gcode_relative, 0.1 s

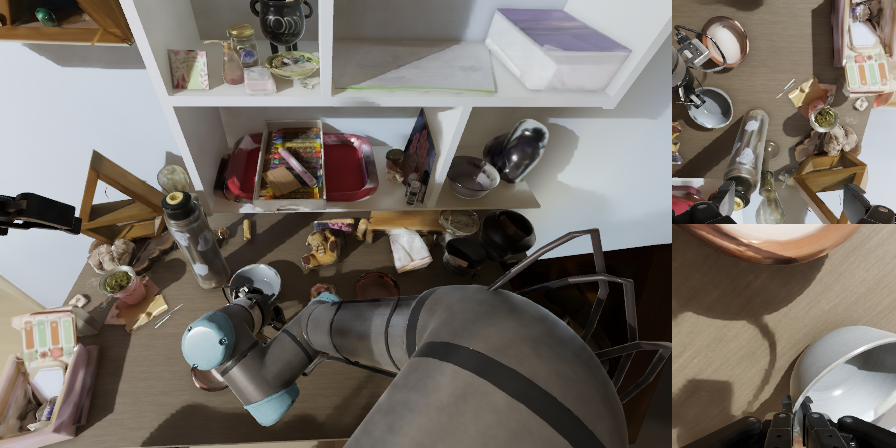R 447 115 47, 61 -17 -77, 61 73 32, 9. L 374 369 423, 45 0 -89, 0 100 1, 88. Camera 81 -3 765, 64 -5 -76, -5 -100 3

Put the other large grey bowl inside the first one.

T1 G91 G1 X0.1 Y0.1 Z0.4 A0.0 B0.0 C0.0 S0.1
